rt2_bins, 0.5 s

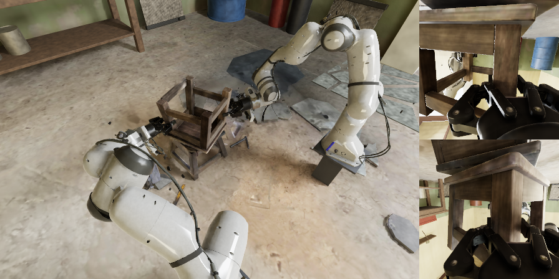R 550 -122 388, 43 89 -14, -90 44 2, 59. L 678 143 410, 2 -100 -7, 100 2 -5, 53. Camera -89 596 1214, 48 -47 -74, -69 -72 0

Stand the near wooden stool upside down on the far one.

0 127 128 119 128 127 128 202 128 128 118 128 128 127 218
